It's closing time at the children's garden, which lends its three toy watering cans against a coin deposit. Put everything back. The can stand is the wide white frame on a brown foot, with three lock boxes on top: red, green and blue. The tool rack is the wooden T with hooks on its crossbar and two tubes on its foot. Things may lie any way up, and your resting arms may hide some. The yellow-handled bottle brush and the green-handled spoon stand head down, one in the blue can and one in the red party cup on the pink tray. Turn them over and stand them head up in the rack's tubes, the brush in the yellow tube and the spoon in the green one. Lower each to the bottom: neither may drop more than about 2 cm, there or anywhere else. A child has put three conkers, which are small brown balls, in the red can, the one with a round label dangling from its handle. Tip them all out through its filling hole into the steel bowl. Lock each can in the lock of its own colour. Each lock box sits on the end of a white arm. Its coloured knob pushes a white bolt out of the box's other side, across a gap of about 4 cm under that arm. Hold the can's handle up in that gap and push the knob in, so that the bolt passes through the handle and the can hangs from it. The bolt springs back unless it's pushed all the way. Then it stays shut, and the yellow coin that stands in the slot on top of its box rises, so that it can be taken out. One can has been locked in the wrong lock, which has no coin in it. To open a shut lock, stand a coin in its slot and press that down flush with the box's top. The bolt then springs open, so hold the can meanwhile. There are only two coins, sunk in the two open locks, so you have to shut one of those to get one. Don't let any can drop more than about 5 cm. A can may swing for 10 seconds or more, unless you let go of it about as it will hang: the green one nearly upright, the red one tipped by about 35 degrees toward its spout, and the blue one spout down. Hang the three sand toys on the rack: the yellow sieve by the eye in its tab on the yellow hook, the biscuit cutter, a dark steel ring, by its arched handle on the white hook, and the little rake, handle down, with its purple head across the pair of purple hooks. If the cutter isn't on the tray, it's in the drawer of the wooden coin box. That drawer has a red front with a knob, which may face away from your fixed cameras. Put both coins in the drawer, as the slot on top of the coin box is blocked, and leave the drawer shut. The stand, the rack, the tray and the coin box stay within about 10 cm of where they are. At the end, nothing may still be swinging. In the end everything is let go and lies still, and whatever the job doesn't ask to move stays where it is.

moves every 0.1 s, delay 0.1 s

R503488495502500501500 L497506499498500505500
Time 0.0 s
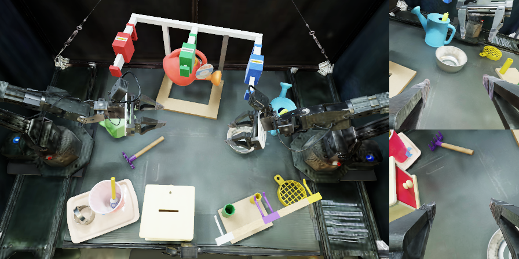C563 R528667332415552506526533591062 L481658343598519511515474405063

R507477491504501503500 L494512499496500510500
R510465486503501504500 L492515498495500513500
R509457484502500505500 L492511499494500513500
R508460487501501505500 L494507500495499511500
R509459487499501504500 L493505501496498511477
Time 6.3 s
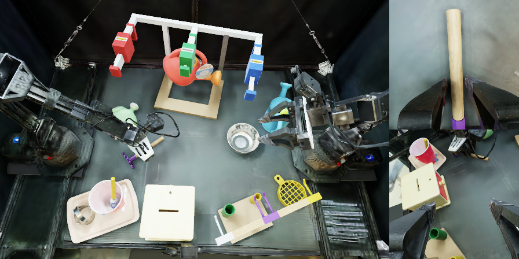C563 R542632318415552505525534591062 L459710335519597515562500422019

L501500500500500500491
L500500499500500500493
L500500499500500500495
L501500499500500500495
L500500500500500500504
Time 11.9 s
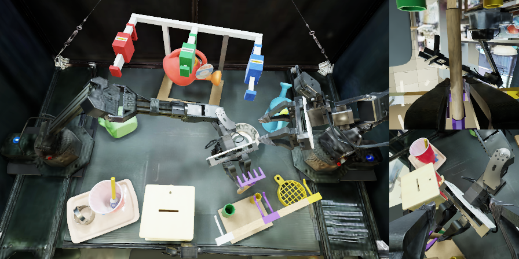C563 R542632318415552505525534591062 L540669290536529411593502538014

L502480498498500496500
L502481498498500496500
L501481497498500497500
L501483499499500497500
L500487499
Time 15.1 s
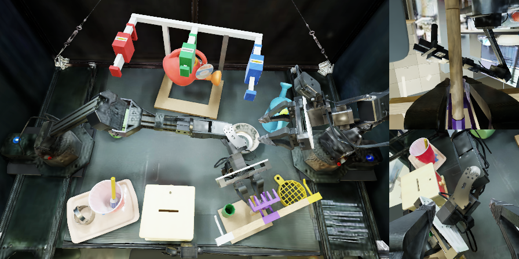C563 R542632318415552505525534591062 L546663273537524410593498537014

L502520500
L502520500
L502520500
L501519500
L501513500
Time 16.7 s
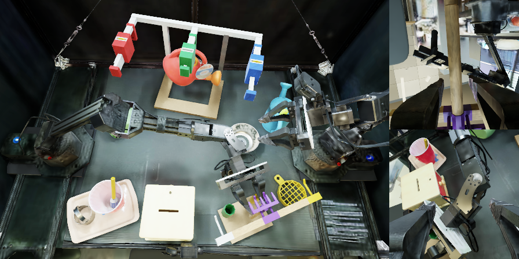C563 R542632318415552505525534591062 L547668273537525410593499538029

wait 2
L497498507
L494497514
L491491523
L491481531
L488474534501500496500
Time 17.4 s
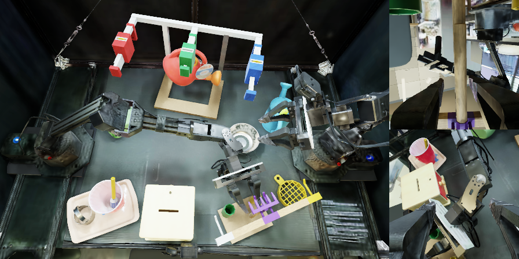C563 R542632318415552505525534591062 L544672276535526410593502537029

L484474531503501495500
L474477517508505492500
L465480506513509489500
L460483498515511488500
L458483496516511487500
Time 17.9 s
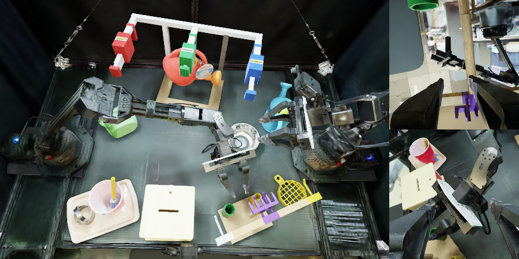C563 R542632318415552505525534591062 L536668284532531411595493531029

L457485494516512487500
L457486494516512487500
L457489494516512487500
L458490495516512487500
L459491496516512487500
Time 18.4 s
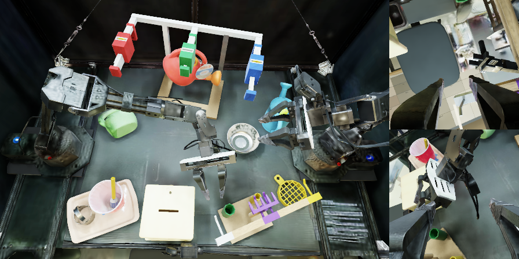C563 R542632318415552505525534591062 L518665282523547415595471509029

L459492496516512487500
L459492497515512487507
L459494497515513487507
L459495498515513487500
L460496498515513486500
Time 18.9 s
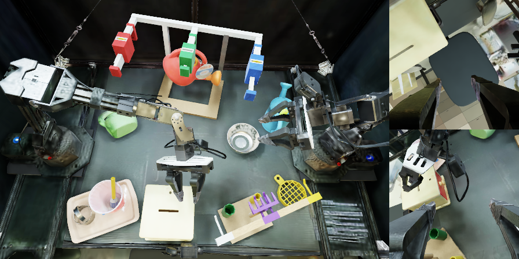C563 R542632318415552505525534591062 L499664279517562423588455483035

L460497498515514486500
L460499499515514487500
L460500500514514487500
L461500500514514487500
L463501501514514487500
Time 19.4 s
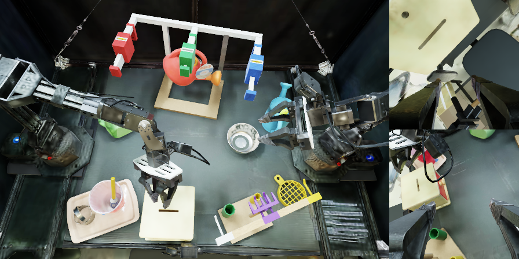C563 R542632318415552505525534591062 L480663277514575435569446453035

L463502501514515487500
L464503502513515487500
L464504503513515487500
L465505504513515487500
L465505503513516488500
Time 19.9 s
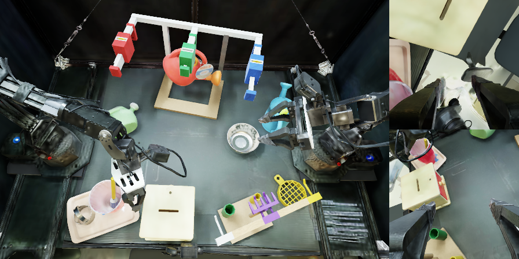C563 R542632318415552505525534591062 L464663277515582445548445431035

L467506504513516487500
L467507505512516487500
L469508506512516487500
L469508506511517488500
L470509506511518488500
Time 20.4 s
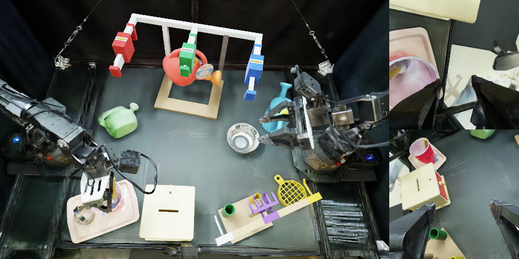C563 R542632318415552505525534591062 L448665277519587455520452415035

L471510506511518488500
L472511507511518487500
L473511507510518487500
L475512508510518487500
L475513508510518488500
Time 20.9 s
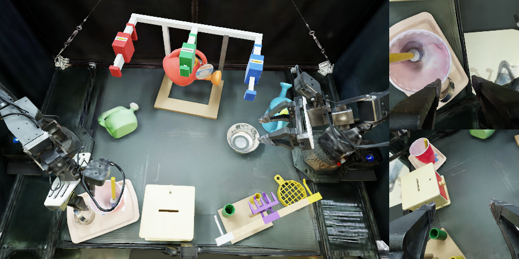C563 R542632318415552505525534591062 L432668279524589462484465408035

L476514508509519488500
L477515508508519488500
L478516508508518488500
L479516508508519488500
L480517508507519488500
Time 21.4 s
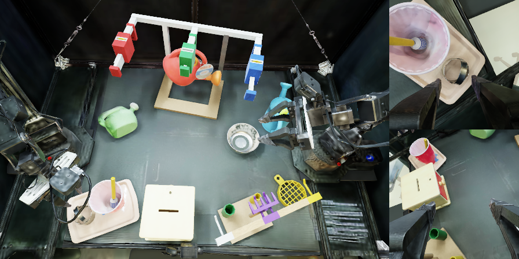C563 R542632318415552505525534591062 L419673283529588463453480414035

L483516507506518489500
L490513505505512492500
L493512505504511493500
L494512504504510493500
L494511503504510494500
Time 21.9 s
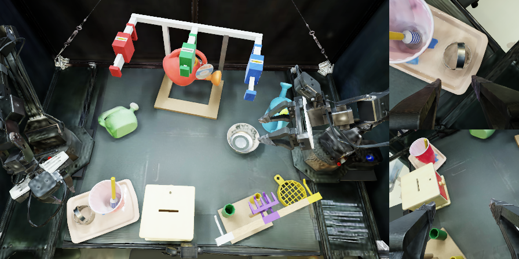C563 R542632318415552505525534591062 L411678285531586460433490426035

L497508501503507496500
L499507501503505496500
L499507502503506495500
L497508502503507495500
L499507501502504497500
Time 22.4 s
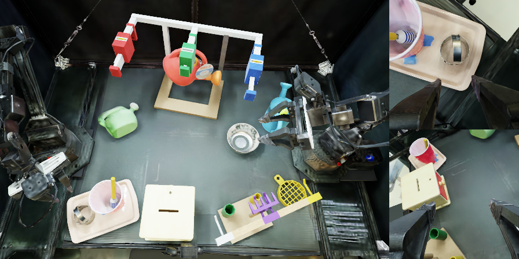C563 R542632318415552505525534591062 L408680286531585458425495434035

L500506501502503497500
L501507501503504497500
L500506500503504497500
L501506500503503497500
L502504500502503497500
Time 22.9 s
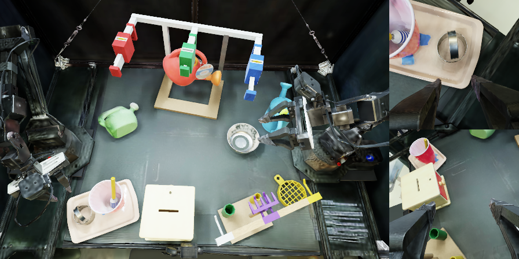C563 R542632318415552505525534591062 L407682287531585457422497438035

L503504500502501498500
L503503500
L504503500
L504503500503500498500
L503503500
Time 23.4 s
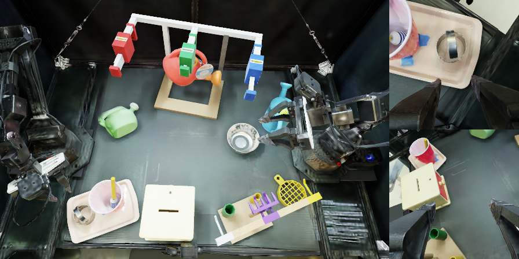C563 R542632318415552505525534591062 L406682287531584457420498440035

L502502500
hold
hold
hold
hold
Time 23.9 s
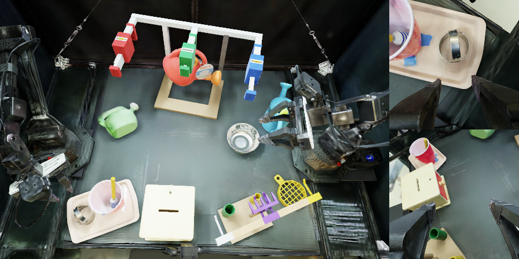C563 R542632318415552505525534591062 L407683287532585458420501440035

hold
L502507495499498500500
L505515491499497500500
L506520490500496500500
L506520490500496500500
L505514494
L505513496
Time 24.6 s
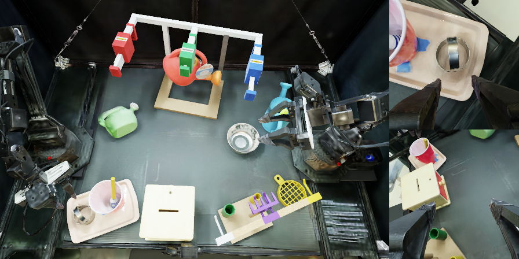C563 R542632318415552505525534591062 L409688283534585459423500436035

L506512497
L506512498
L504508499
L503507500
L503508500
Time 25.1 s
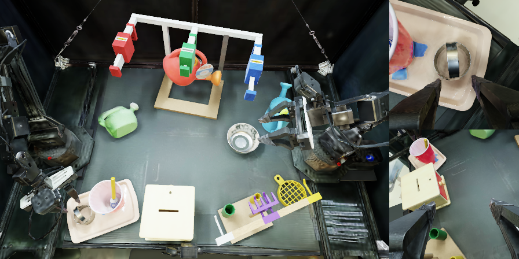C563 R542632318415552505525534591062 L410693280534584459423500436035

L504508499
L504507500
L504506501
L504506500
L503505501
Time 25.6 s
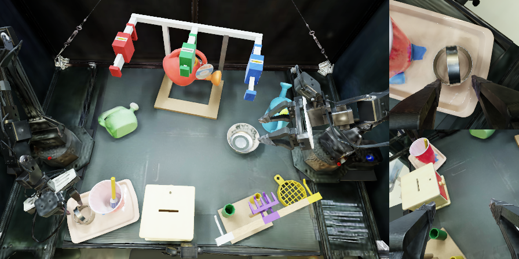C563 R542632318415552505525534591062 L411696279534584459423500436035

L502503502
L501502503
L501501502
L501501503501499500494
L501501503501499500494
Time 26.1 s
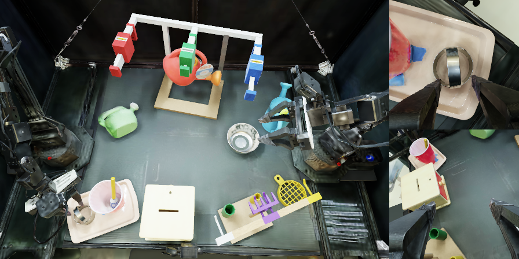C563 R542632318415552505525534591062 L412696279535584459423500436035

L501500502500500500489
L501501502500500500489
L500500501500500500489
L500499500500500500489
L500499499500500500490
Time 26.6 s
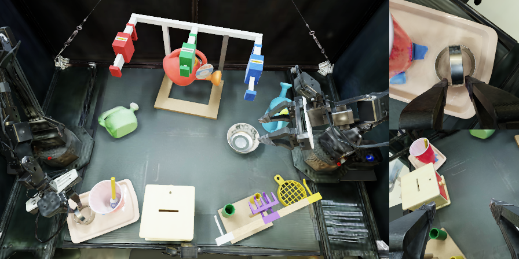C563 R542632318415552505525534591062 L412697280535585460424500435018

L500499499499500500492
L500499499499500500493
L500499499500500500495
L500500500500500500495
L500499499500500500504
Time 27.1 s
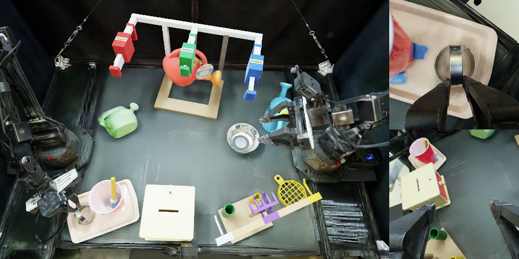C563 R542632318415552505525534591062 L412697280535585460424500435013

hold
hold
hold
L500488500
L500477500
L502467493498499501500
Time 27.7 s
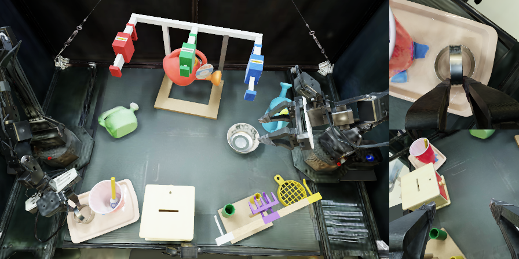C563 R542632318415552505525534591062 L412695280534585461424501435013

L503465488497498502500
L512461476494493503500
L520459466493489505500
L534461465494485506500
L543463467495483505500
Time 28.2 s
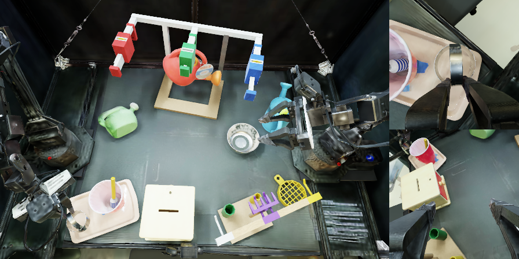C563 R542632318415552505525534591062 L416680272534584458429494430013

L546470478498484504500
L543476486500487502500
L541480491501488501500
L528486494500492501500
L529487498501493500500
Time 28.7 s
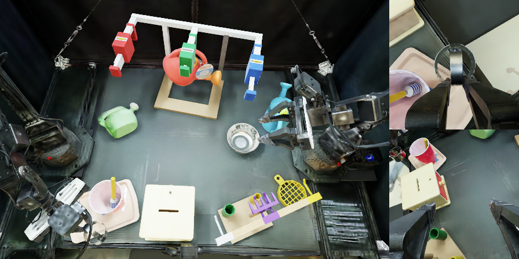C563 R542632318415552505525534591062 L434669264538586465446490416013

L534486500501492500500
L541485502502490500500
L530488501501492500500
L530488502501492500500
L534487503501492499500
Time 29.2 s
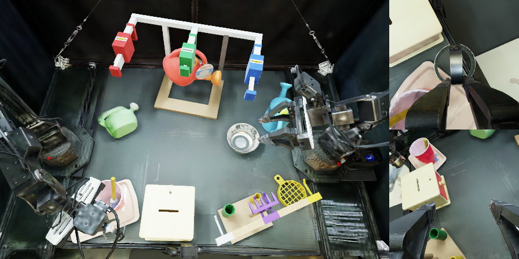C563 R542632318415552505525534591062 L447665265541587473457492410013

L541485506502490499500
L531488505501493499500
L530488505501493499500
L535487506501492499500
L541485508501491499500
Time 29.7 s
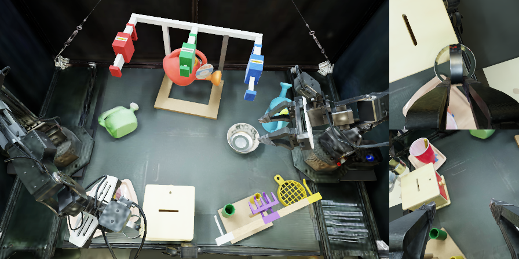C563 R542632318415552505525534591062 L461662267543588481467495406013

L531488507501493499500
L531488507501493498500
L534487507500493498500
L541485509500491497500
L531487509500493498500
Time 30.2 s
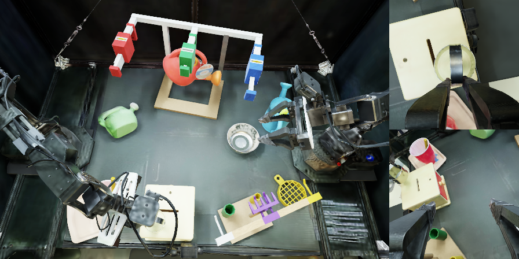C563 R542632318415552505525534591062 L475659270545589488478498402013

L530487509500493497500
L534486508500492497500
L540484511500490497500
L528487510499492497500
L526486509499493497500
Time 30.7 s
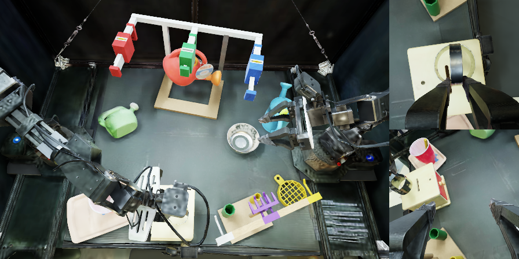C563 R542632318415552505525534591062 L489657274547588495489500401013

L526486508499493496500
L527486509499493496500
L521487508499495497500
L518488508499495497500
L515487506499496497500
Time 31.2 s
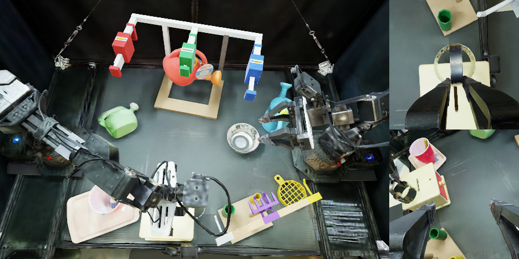C563 R542632318415552505525534591062 L499655276549587499497500400013

L514488505499496497500
L512488505499496497500
L510489505499497497500
L508489504499498497500
L508488504499497497500
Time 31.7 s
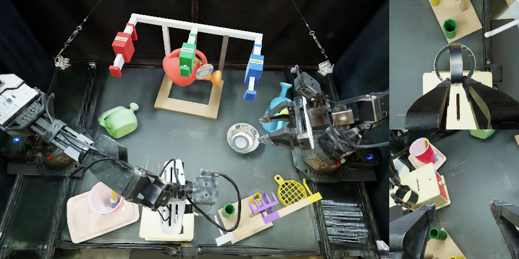C563 R542632318415552505525534591062 L503654278550587501501501400013

L509488504499497497500
L508488504499497497500
L506489504499498497500
L504489503499498497500
L503489502499499497500
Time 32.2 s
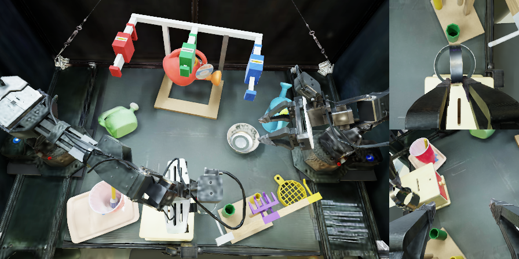C563 R542632318415552505525534591062 L506654278551586503503501400013

L502490502498499498500
L502490502498499498500
L502491502
L501492501
L500494501
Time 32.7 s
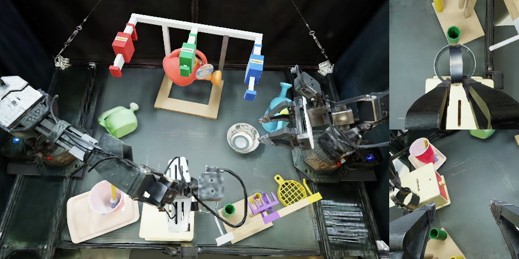C563 R542632318415552505525534591062 L506653279551586502504500400013

L499495500
L499495500
L499496500
L499496500
L499497500
L500498500
hold
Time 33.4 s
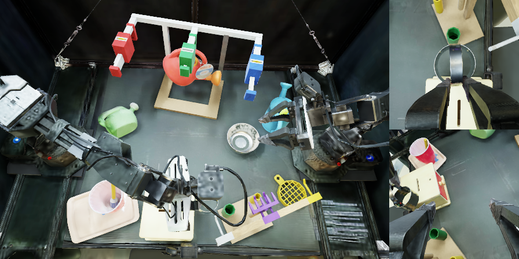C563 R542632318415552505525534591062 L506651279552585502504500400013

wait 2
L503501494
L506500487500500501500
L507503482500500503500
L508512479501500505500
L507513477501501505500
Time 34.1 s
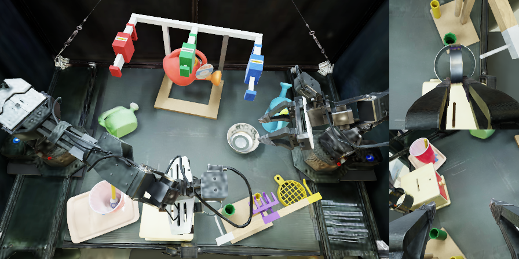C563 R542632318415552505525534591062 L509648276553585501506498400013

L507513477501501505500
L507513478501501504500
L506513478501501503500
L505516480501501503500
L504516483
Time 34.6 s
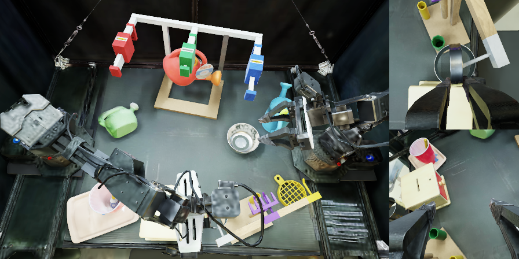C563 R542632318415552505525534591062 L512649269550587501506497400013

L503515487
L502515490
L500518492
L500518494
L500519494
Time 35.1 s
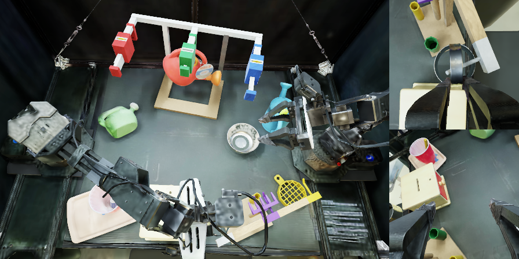C563 R542632318415552505525534591062 L513650266550587500506497400013

L499521494502501502500
L499521495503501502500
L499517495503501502500
L498516495502501503500
L498516497502501503500
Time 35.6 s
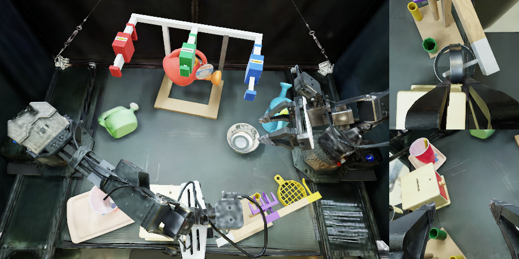C563 R542632318415552505525534591062 L514652265550586500506497400013

L498515497502501503500
L498515497502501503500
L499511497
L499508498
L498505499
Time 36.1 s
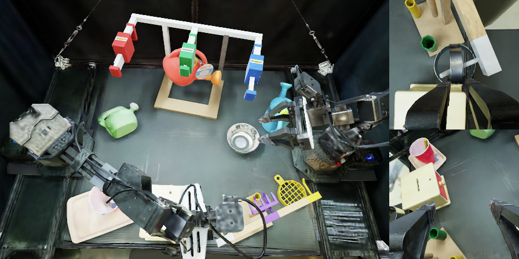C563 R542632318415552505525534591062 L513655264549587501505498400013

L500501500
hold
hold
hold
hold
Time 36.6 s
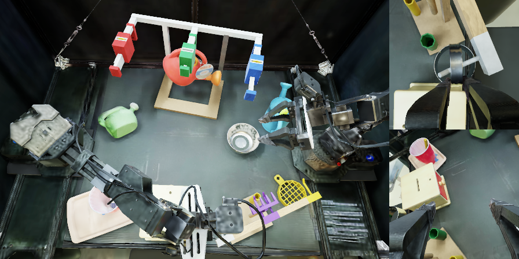C563 R542632318415552505525534591062 L513656264548588501505499400013

L500499499500500499516
L500499499500500499516
L500499500500500500511
hold
hold
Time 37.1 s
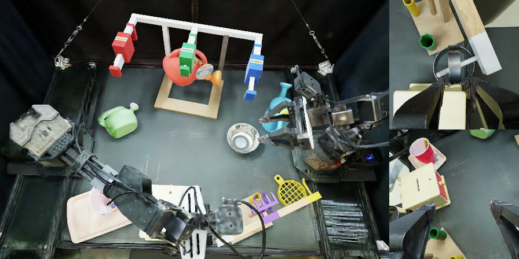C563 R542632318415552505525534591062 L513656264548588501504499400027

hold
hold
L497493500
L494486500
L490479500
L486473499
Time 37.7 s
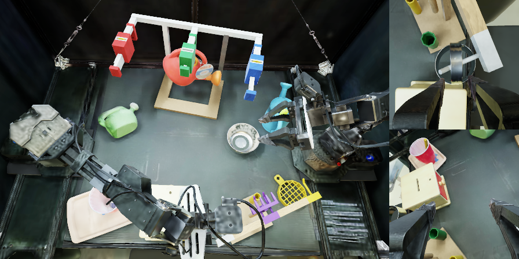C563 R542632318415552505525534591062 L512656264547588502505500400027

L482467499
L480462502499500499500
L472470508499498504500
L464483514499497510500
L469489514499497509500
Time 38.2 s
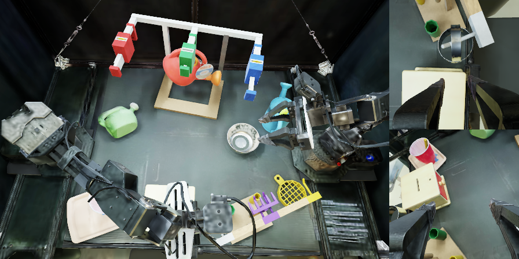C563 R542632318415552505525534591062 L504648265542590503506501400027

L468496515498496511507
L465500519497495512507
L465501521497495512500
L465502523497495513500
L463505523497495514500
